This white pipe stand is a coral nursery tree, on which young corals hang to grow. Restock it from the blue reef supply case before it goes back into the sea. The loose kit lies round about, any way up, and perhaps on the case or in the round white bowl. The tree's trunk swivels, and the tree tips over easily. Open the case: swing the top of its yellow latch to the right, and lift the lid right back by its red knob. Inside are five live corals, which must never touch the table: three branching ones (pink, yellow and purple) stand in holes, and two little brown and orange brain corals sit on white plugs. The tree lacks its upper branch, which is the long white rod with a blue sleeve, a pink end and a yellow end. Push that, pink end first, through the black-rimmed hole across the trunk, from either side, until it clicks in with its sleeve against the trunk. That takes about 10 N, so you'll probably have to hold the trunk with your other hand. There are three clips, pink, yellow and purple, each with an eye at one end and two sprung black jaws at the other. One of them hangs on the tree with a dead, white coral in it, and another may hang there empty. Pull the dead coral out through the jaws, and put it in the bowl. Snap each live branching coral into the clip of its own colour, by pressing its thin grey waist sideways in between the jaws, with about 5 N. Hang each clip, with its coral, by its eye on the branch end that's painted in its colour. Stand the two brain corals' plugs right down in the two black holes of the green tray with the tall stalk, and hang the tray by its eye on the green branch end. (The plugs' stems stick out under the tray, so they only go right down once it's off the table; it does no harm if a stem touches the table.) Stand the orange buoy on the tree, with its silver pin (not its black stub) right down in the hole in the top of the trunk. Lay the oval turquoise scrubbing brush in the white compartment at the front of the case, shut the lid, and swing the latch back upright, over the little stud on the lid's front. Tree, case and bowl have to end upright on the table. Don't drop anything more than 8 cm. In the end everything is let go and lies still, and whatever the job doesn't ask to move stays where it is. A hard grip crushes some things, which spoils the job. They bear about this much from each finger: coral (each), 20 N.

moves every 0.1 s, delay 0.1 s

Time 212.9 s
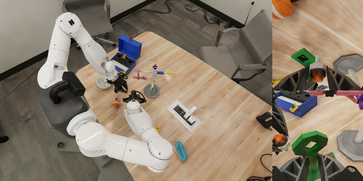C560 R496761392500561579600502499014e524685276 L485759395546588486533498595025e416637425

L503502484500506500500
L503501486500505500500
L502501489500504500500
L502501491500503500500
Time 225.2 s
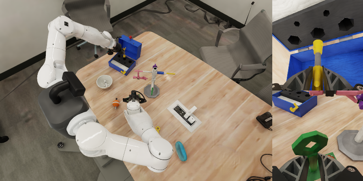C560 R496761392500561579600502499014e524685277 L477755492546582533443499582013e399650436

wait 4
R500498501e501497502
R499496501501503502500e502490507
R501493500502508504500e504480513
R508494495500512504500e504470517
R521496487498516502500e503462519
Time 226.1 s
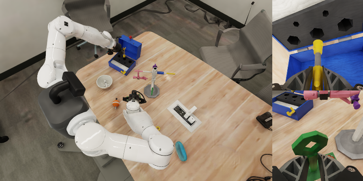C560 R498759391504560580599506490014e525679280 L477755492546582534443499582013e399650436

R534499477497521500500e500458517
R546500468495524498500e497457515
R550498463494523496500e494460511
R546495466496520495500e494467507
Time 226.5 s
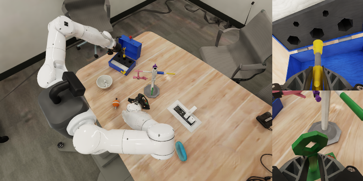C560 R513758381529563572591506459014e525664286 L477755492546582534443499582013e399650436

R529497476497512496500e495480505
R511499490498504498500e498492502
R502499498
hold
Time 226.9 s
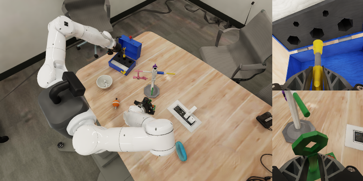C560 R523757373542564564584500446014e523656287 L477755492546582534443499582013e399650436

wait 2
R503500505500498500500
R506500510500496500500
R510499513501496499500
R509498513501496499500
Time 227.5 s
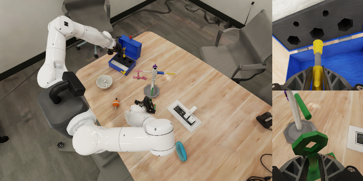C560 R524757375539564566586501449014e523655288 L477755492546582534443499582013e399650436

R505499508
R504500508
R504500510500498499500
R504500511
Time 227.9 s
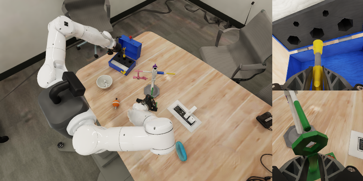C560 R527757379538564567587500451014e523655289 L477755492546582534443499582013e399650436

R503500507500498500500
R502501507
R502501507
R501500507
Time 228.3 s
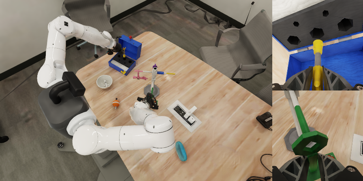C560 R528757382536564568588500453014e523656290 L477755492546582534443499582013e399650436

R501500507
R501500507
R500501506
R500501505
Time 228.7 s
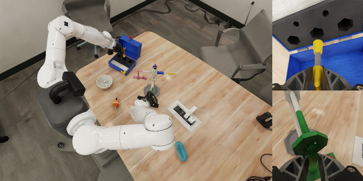C560 R528757384536563568588500453014e523656292 L477755492546582534443499582013e399650436

R501501504
R501500505
R500501505
R500501505
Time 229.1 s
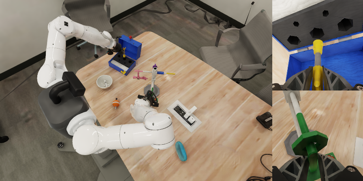C560 R528757386536563568588500453014e523656294 L477755492546582534443499582013e399650436

R500501504
R501500505
R500500505
R500500505
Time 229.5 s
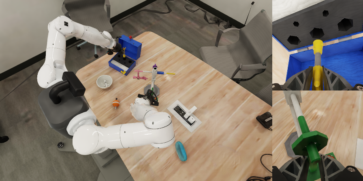C560 R529757388536564568588500453014e523656295 L477755492546582534443499582013e399650436

R500501505
R501501505
R501501503
hold
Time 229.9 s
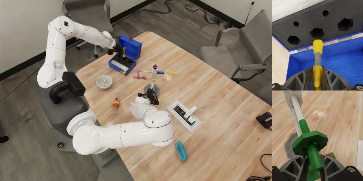C560 R529757389536563568588500453014e523657296 L477755492546582534443499582013e399650436

hold
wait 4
R499502501
R499503501
R500502501500500500519
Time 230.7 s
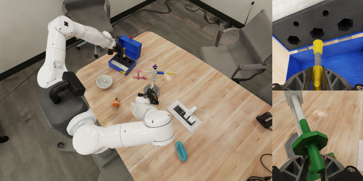C560 R529758390536564568589500453014e523657296 L477755492546582534443499582013e399650436

R501501500500500500519
R501500500500500500512
hold
hold
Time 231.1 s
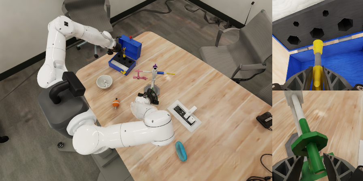C560 R529758390536564568589500454031e523656295 L477755492546582534443499582013e399650436

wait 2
R497494493
R493488486
R488480477
R485475472
R489479476499492498500
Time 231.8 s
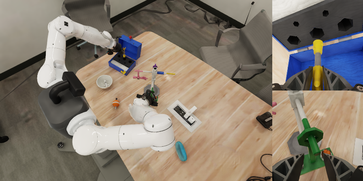C560 R526752383536564568588500453031e522653290 L477755492546582534443499582013e399650436

R493486482498486496500
R500489486497484496494
R502489490497482496494
R510486493497483495487
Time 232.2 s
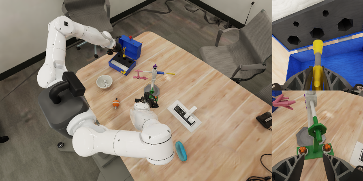C560 R522746376524565572596495473028e519646279 L477755492546582534443499582013e399650436

R513485495495483494487
R515487502496489495488
R515491507498495497491
R511493508498496498492
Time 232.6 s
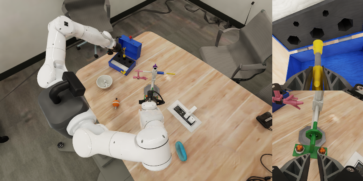C560 R527742376513568572599488493010e515640275 L477755492546582534443499582013e399650436

R512492508498496498495
R512492509498496498500
R512492508498496498500
R507495506
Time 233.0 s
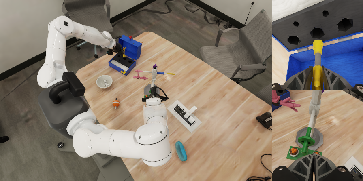C560 R531739378510570570599486500000e515639278 L477755492546582534443499582013e399650436

R506497508500500500500
R505500511499501502500
R507500513498501503500
R507500513499501503500
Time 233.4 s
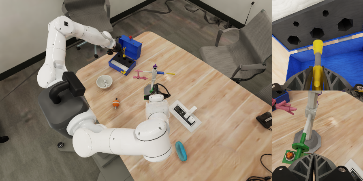C560 R534738382509571569599487500000e515638281 L477755492546582534443499582013e399650436

R507500514499501503500
R506501513498501503500
R507499514499502503500
R504500508
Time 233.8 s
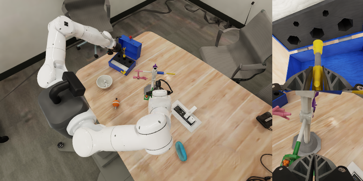C560 R537738387507573568600492499000e516639286 L477755492546582534443499582013e399650436

R502504508498500502500
R500507510497499504500
R501506513497500505500
R502506511497500505500
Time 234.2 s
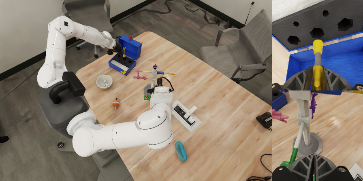C560 R537740391503575566600497498000e517640291 L477755492546582534443499582013e399650436

R501508511
R500511510
R498512510
R499511510
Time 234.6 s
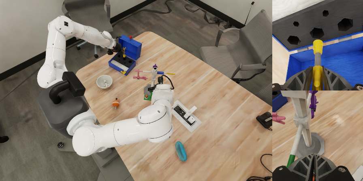C560 R537743395501577564600500499000e518643297 L477755492546582534443499582013e399650436

R500508508
R495504506500502500500
R490502505501504500500
R483502503500504500500
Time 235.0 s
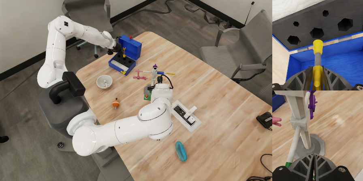C560 R537746398502577564600500496000e518645300 L477755492546582534443499582013e399650436

R483501502500504500500
R483499502500503500500
R484499502500503500500
R484499504500505500500
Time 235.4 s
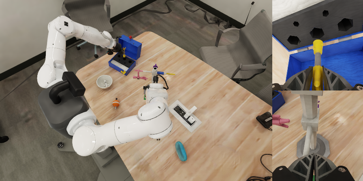C560 R531747399507577564599500490000e518644300 L477755492546582534443499582013e399650436

R483499505501506500500
R484499505501505500500
R486500505500506500500
R486500507500508500500
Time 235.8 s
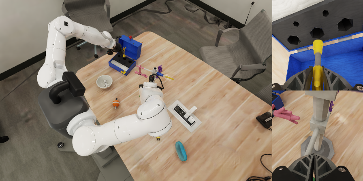C560 R526746401514576563598499479000e517643303 L477755492546582534443499582013e399650436

R484501508500509501500
R488501505500505501500
R489501506500505500500
R490500508500508500500
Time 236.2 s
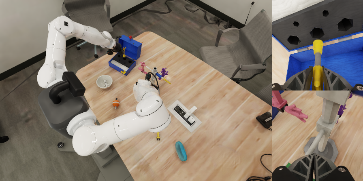C560 R522746403521576561595499468000e516644307 L477755492546582534443499582013e399650436

R488500508500506500500
R490501508500506500500
R490501510500507500500
R493500508500504500500
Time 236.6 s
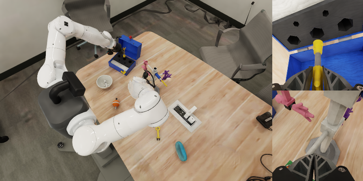C560 R519746406526577559592499460000e516644311 L477755492546582534443499582013e399650436

R499499498
R503499491
R504498489
R503498492
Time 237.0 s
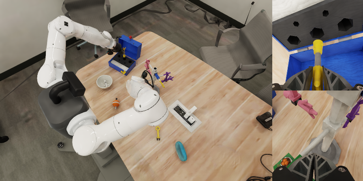C560 R518746406527577558591500458000e515644311 L477755492546582534443499582013e399650436

R496485485
R490471477
R493478485
R496493496
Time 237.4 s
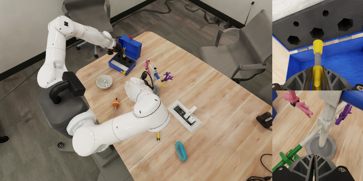C560 R516738399527576559591500458000e515640304 L477755492546582534443499582013e399650436

R499501499
hold
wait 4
R500500499500500500540
R500500499500500500540
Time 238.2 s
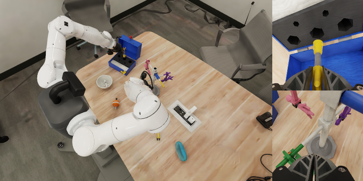C560 R516738399527577558591500458006e515639303 L477755492546582534443499582013e399650436

R500500500500500500538
R501500500500500500518
R501500500500500500507
hold
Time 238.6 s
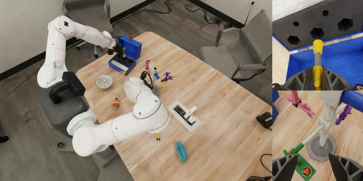C560 R516739399527577558591500458049e515639303 L477755492546582534443499582013e399650436

hold
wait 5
R502503497499498500500e500500499
R507513488494493499500e500499497
R516525472487488498500e500498494
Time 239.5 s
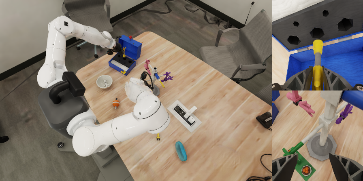C560 R516740398525578557592499461049e515639302 L477755492546582534443499582013e399650436

R524535453481485499500e500497492
R530539435475486501500e500497491
R533536421472489502500e500497491
R532527418473493502500e500497491
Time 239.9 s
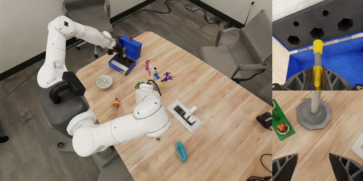C560 R524755375514593535598492484049e515638300 L477755492546582534443499582013e399650436

R526518427477497503500e499497492
R516508453486500502500e499498495
R507502482495500500500e499499498
R501500498
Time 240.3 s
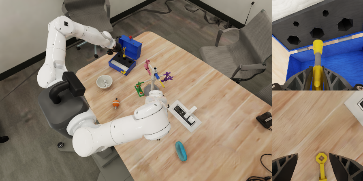C560 R533762350509599509599492491049e515637297 L477755492546582534443499582013e399650436

hold
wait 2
R502503496497499501500e500502505
R507511482488498504500e501507518
R513518468478497505500e502514532
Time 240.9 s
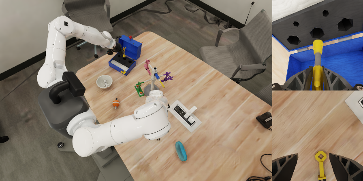C560 R533763348507600504600494493049e515638299 L477755492546582534443499582013e399650436

R517517463474498505500e501520538
R515511469476500505500e500521536
R511505482484501502500e499516524
R505502495494501500500e500507510
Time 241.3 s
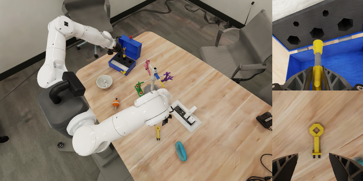C560 R538768334499596471600500495049e515644311 L477755492546582534443499582013e399650436

R501501499
hold
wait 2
R500506498500500500494
R500512496500499500494
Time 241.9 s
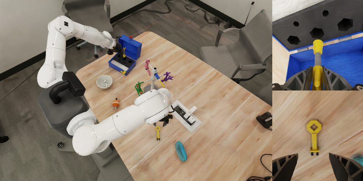C560 R539769333499595468600500495049e515646314 L477755492546582534443499582013e399650436

R501514495500499500490e497504512
R501514495500500500493e495503515
R501508496
R501509496
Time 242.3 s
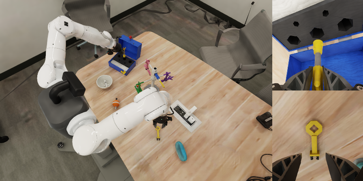C560 R538774332498595468600500495038e515648317 L477755492546582534443499582013e399650436

R501511497
R501514495501499500500e499507508
R501514495e499507508
R501508496
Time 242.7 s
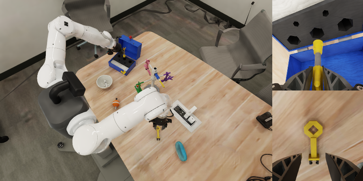C560 R539779330499595469600500496038e515651319 L477755492546582534443499582013e399650436

R500509497
R501512498
R500514496
R501513496
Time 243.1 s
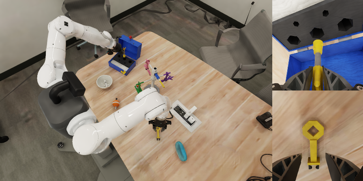C560 R539783329499595469600500497038e516653320 L477755492546582534443499582013e399650436

R501514495
R500510496
R500507497
R501507499
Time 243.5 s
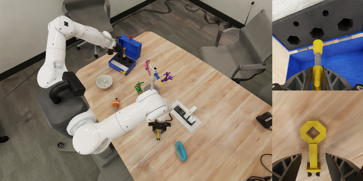C560 R539787327499595469600500497038e517657320 L477755492546582534443499582013e399650436

R501505499
R501502499
R501500500500500500494
R500500500500500500494
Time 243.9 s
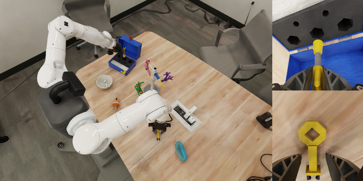C560 R539789326499595469600500496036e517658320 L477755492546582534443499582013e399650436

R500500500500500500487
R500501500500500500487
R500500500500500500487
R500500500500500500487
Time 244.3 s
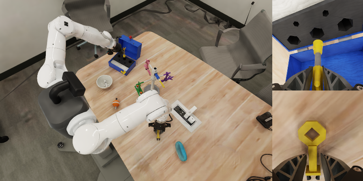C560 R539789326499595469600500496021e517658320 L477755492546582534443499582013e399650436

R501500501500500500489
R501500500500500500492
R500500500500500500493
R499500500500500500495
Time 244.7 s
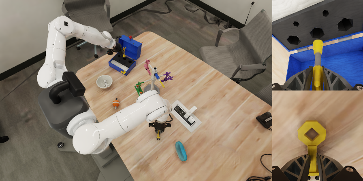C560 R539789327499595469600500496011e517658320 L477755492546582534443499582013e399650436

R499500500500500500495
R500490500500500500504
R500479500
R501464500
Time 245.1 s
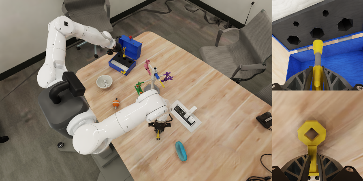C560 R539786327499595469600500497011e516656320 L477755492546582534443499582013e399650436

R500456499
R501471500
R500491500
R499500498
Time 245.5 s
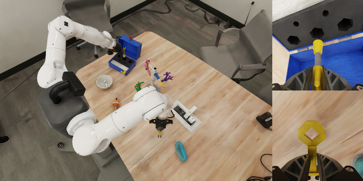C560 R539774327499595469600500497011e514646317 L477755492546582534443499582013e399650436

hold
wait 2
R499502502501500501500e501500498
R495505509506499504500e504502492
R490509520513498507500e509504484
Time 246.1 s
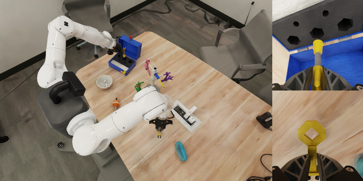C560 R538774327498596471600502497011e514646315 L477755492546582534443499582013e399650436

R485510528518497510500e512507477
R480508535522496513500e514510470
R479502540527494515500e515513464
R480494542530493515500e514515459
